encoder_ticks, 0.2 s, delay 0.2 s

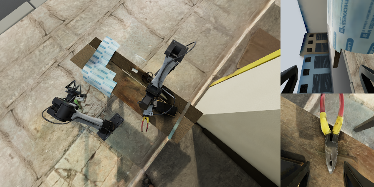R joints 102 95 51 -23 -13 -22, -111 30 72, -30 33 -90, 79 61 -4, 51. L joints 18 136 50 62 82 115, 407 266 56, 42 -90 -6, -2 5 -100, 97. Camera -110 132 1077, 12 -14 -98, -72 -69 1
3211,3127,2633,1784,1902,1798,51,2253,3593,2613,2749,2982,3353,97

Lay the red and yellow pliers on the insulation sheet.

3215,3151,2646,1810,1921,1799,52,2253,3593,2613,2749,2982,3353,98
